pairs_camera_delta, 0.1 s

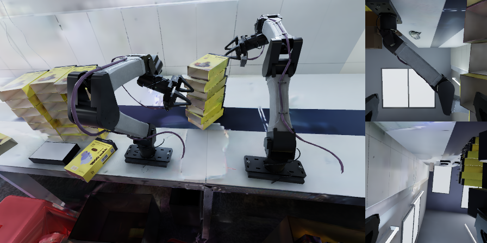R 225 -356 819, -88 16 46, -22 71 -67, 90. L 26 -99 623, 93 34 11, 15 -64 75, 90. Camera 572, -8 -76 -65

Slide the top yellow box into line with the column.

R: position x=-13 y=+7 z=+1 rotation rx=-2.0 ry=-1.7 rz=+0.6 | L: position x=+7 y=-10 z=-1 rotation rx=-0.6 ry=+1.2 rz=+0.1
